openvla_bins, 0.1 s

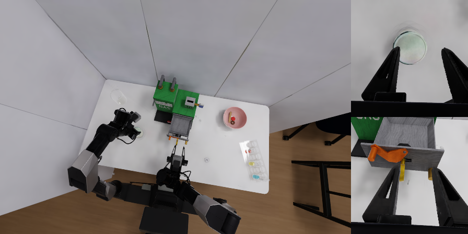R 21 168 774, 19 -81 55, 98 19 -6, 38. L -229 71 827, 24 4 97, 77 60 -21, 55. Camera 952, 0 -27 -96

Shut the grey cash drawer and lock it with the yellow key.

125 127 130 131 129 130 99 129 127 126 131 131 132 138
